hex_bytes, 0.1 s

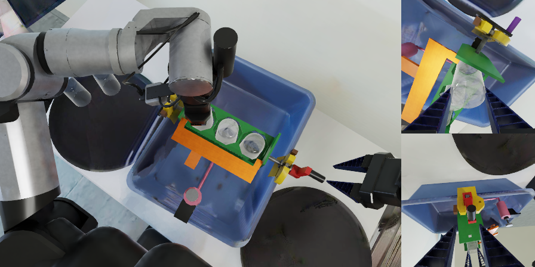R 310 665 89, -46 86 20, -51 -7 -86, 39. L 0 665 251, 1 100 4, -1 -4 100, 52. Camera 935, 0 96 27, 100 0 0

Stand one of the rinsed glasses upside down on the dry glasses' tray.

8008008008008008009DB802803750800800800E30
